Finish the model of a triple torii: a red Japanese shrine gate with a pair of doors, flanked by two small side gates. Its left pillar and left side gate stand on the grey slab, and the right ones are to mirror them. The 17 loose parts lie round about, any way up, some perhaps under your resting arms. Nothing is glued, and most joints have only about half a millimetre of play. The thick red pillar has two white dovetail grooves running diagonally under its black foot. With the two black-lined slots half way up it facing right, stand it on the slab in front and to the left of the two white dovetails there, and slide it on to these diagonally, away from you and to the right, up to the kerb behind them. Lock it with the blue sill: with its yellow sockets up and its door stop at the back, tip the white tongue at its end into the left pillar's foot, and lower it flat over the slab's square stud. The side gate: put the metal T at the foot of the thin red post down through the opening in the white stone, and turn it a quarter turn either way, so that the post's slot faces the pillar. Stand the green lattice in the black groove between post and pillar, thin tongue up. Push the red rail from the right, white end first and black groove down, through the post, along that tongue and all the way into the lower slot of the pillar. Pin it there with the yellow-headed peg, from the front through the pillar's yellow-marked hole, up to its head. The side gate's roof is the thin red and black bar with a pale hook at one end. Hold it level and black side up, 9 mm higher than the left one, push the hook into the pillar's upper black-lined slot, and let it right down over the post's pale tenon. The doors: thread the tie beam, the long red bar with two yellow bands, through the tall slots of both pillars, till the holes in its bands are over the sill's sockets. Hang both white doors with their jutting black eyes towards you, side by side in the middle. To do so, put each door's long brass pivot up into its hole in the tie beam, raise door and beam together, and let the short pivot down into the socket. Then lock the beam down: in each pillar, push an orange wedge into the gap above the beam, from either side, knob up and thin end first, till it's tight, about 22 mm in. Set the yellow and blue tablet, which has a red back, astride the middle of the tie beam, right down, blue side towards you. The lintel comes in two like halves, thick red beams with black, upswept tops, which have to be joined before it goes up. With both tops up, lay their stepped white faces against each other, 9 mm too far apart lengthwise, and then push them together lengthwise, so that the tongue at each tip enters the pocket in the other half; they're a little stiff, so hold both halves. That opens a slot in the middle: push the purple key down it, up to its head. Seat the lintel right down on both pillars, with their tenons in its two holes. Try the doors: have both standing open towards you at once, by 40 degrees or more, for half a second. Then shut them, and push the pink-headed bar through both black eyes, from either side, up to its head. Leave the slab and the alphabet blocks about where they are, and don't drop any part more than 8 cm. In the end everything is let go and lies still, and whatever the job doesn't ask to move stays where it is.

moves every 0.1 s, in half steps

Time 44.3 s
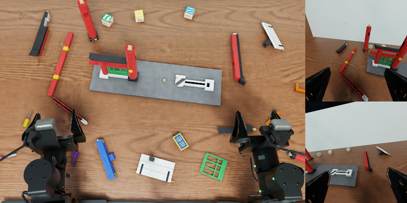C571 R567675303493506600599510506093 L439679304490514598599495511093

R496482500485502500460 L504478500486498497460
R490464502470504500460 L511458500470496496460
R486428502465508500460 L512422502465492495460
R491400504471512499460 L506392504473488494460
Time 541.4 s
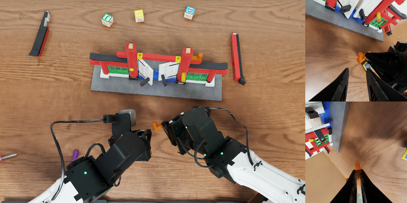C571 R509704302444568547530570436009 L496694294542568561587451495032

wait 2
R503500501499494503492
R506500504497490503492
R507498501498486505492
R508498503498482505492
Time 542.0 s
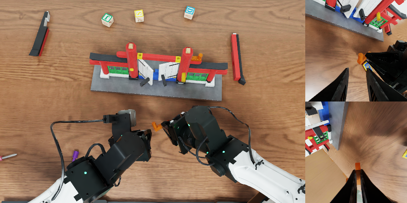C571 R509704301439566544531570436009 L496694294542568561587451495032

R504498500499478507492 L500500500500500500506
R504500498499474509492 L498500501499500498506
R501502497498480505492
R501506497498486501492
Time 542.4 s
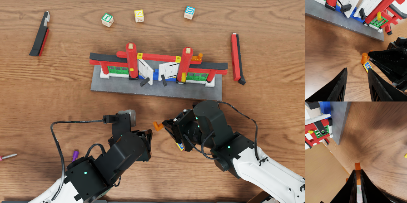C571 R509702301432563538533572439009 L496694294542568560587451495037

R501510497497492499492
R505512502 L503496501
R507512506
R508514508
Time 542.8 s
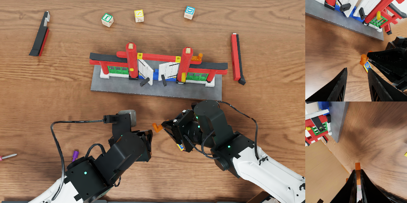C571 R509702301431563536534572439009 L497694294542568560587450495037

R505510507
R502502504
L499496503
R500496504
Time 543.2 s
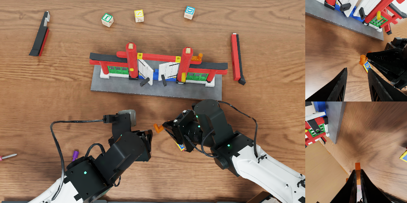C571 R510704301432564535535571439009 L496694294543568560587450495037

R500496504
R498496505
R497496503
R497496503
R497494503
R497494503
R497496503
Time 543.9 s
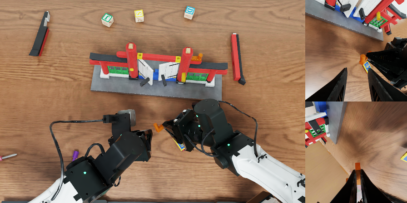C571 R510704301432564535535571439009 L496694294543568560586450495037

hold
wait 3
L508506508
L513512514
L515524520
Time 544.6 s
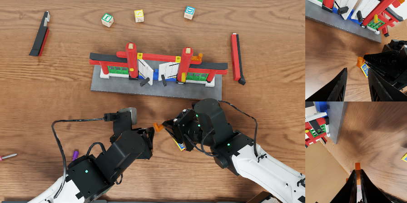C571 R510704301432564535535571439009 L498694296544566561585448495037

L515532520
L510528513
L508526509498504505500
L508522509
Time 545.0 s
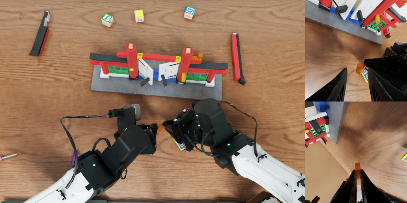C571 R510704301432564535535571439009 L500696299544566561585447495037

L508526508498504505500
L504528505497502508500
L504528505498502505500
L505526507498502505500
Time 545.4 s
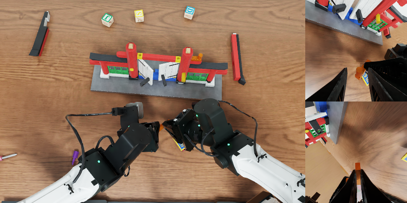C571 R510704301432564535535571439009 L502698301544565562585447495037

L502524504498502505500
L497524499497502508500
L497518499498502505500
L497516497498502505500
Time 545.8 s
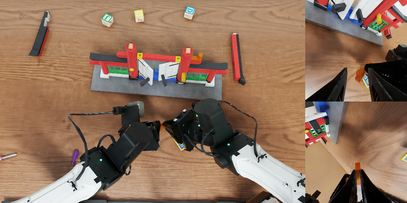C571 R510704301432564535535571439009 L502699302544565562585447495037

L497516497498504505500
L496516495499504507500
L498516494498502505500
L498512496
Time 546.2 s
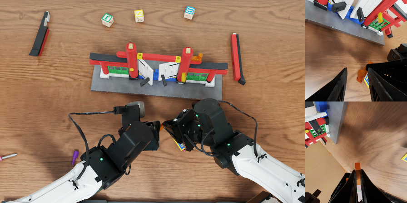C571 R510704301432564535535571439009 L502700302543566561586449495037

L498510496
L498506496
L499502498
hold
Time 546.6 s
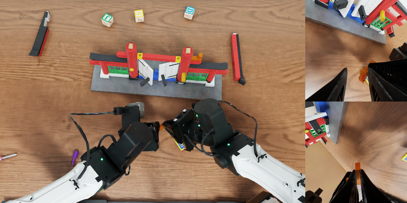C571 R510704301432564535535571439009 L502701301543567560586449495037

hold
hold
L500500500500500500472
L500500500500500500472
L496502500499500503488
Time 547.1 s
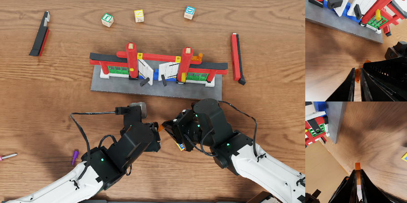C571 R510704301432564535535571439009 L504700301546566560585447493011

L488506503499496507500
L488506503500496504500
L489504505
L488504503500496504489
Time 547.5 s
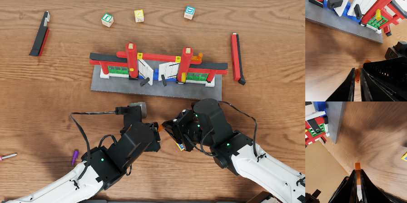C571 R510704301431564534535571438009 L504700301546566560585448493011

L488504503500496504489
L491504504502496504490
L491504504502496504490
L491504504502496504490
L491504504
L491504504
L491504504
L491504504
L491504504
L491504504
L491504504
L491504504
L491504504
L491504504
L491504504
L491504504
L491504504
R502498499502500499536 L491504504
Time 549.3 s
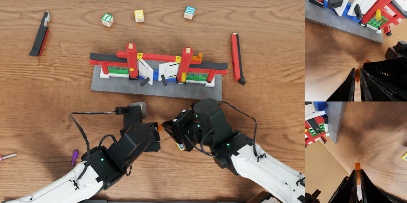C571 R510704301431564535535571439015 L503700301544567560586449494011

R502498499502500499536 L491504504
R502500499500500500523
R500506496 L526482500502506490490
R499508494 L527484497500508489490
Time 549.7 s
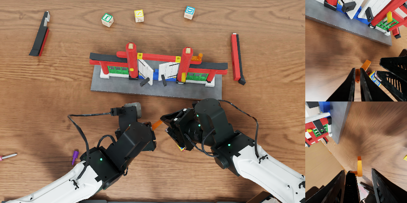C571 R510702302432563537535572440043 L499702302538569562588453498011

R498508494 L526486495498508490490
R509500490 L524488494499508492490
R520492485 L520488496499506492490
R534474477 L514490498499504494490
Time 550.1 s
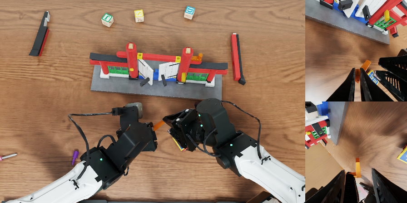C571 R513702301433565536535570438043 L500702301541568561587451496011

R540458472 L513490499
R525468476500494504500 L509490501
R506484484500492504500 L505492502
R496500486496492502500 L501496502
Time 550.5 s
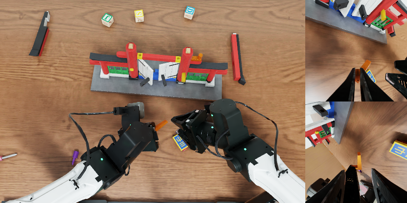C571 R517697299433564537534571439043 L501701301542568560587450495011

R495502489496494502500
R496500491
R497500493
R497500493
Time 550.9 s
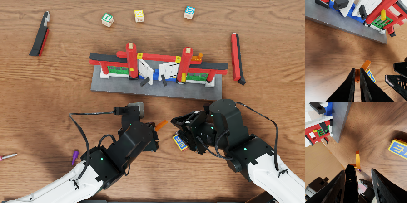C571 R517697298432564535535571439044 L501701301542568560587450495011

R498500496
hold
hold
hold
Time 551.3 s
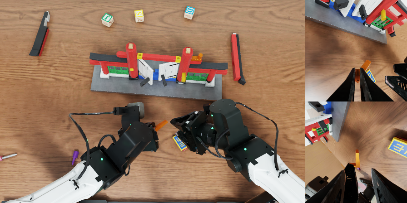C571 R517697298432564535535571439044 L501701301542568560586450495011

hold
R512496503507496495500 L481484506507508501491
R523492508513492490500 L463468509514516503491
R532480514526486485500 L445458513525528507491
R535468520534480483500 L435466510527538512490
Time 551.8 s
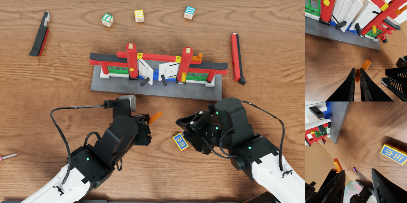C571 R522698298435567535541570442044 L496692306547559566584448487011

R528470519531482487500 L448496496519536518490
R529470518534480483500 L455504496519542520490
R536470517535476481500 L453500503521546519490
R529472516532480484500 L461506499518540516490
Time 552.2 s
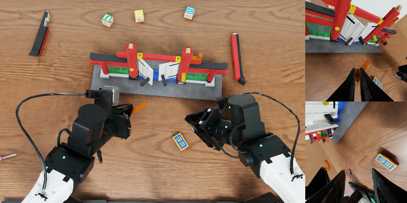C571 R528695301438568539552573455044 L485687311550554567585456471011

R529470518534478483500 L473498503521546513490
R532470514535476481500 L473486514524548511490
R529472516532480482500 L478484516522542510490
R529470516533478481500 L488470527527546508490
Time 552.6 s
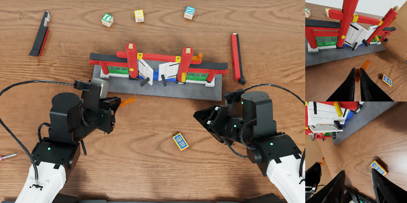C571 R534692303441568543561573470044 L478685315557551564582464455011

R533470516533476481500 L485462537529548507490
R530472515530478483500 L483468538527542508490
R529470516532476482500 L489466540529542507490
R528470514533476481500 L489468546528542505490
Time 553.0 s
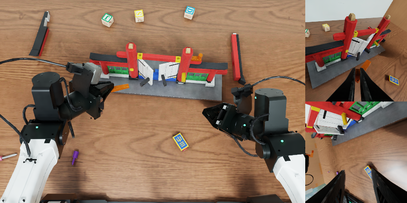C571 R540689305443568547570570484044 L473679325565545561575474439011

R530472513533478481500 L487470551528540505490
R530470513533476481500 L488470553528540505490
R532470514533476480500 L489470557528538505490
R530470515532476482500 L489470555528536503490
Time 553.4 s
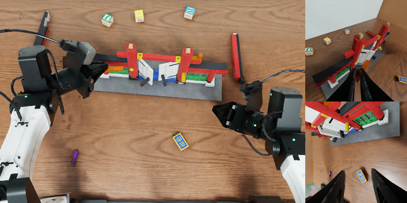C571 R547686307445566551577564500044 L470673337573540555565484426011

R536470517534474479500 L490474552526534504490
R540470518537472475500 L491476550525532502490
R545468520540470472500 L493484549525528502490
R545470520542466471500 L495494544522526501490
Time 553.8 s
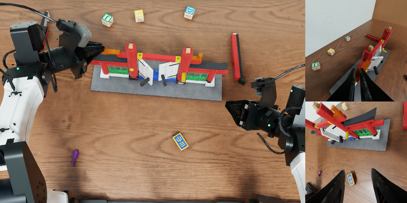C571 R556681310448563558583552518044 L468669347578537550555495417011

R545470520542466471500 L505516526515522500490
R545470520542464471500 L510534513512518497490
R543468519542464471500 L513540501507514497490
R544468521542464471500 L515542494500510496490
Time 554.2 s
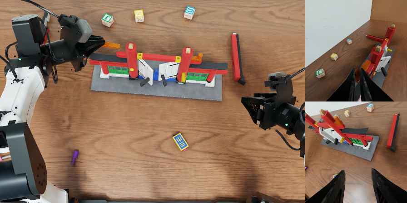C571 R565677313449559562586534537044 L468670352581534549551503414011

R523478514533472480500 L512538486496508495490
R521480513529474481500 L512538482491508495490
R520480511528476484500 L511538480489508496490
R528480514526478485500 L511536480489508496490
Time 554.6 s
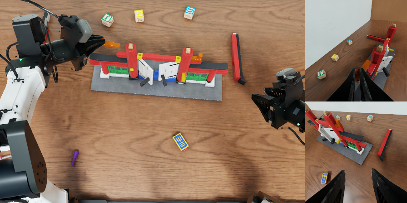C571 R571674315449556565584519550044 L468671352581533549550505414011

R515486509519482490500 L511536480489506496490
R510486509518484490500 L510534483491506495490
R508488508515486494500 L508530483492506497490
R513488510513488494500 L505516491497504497490
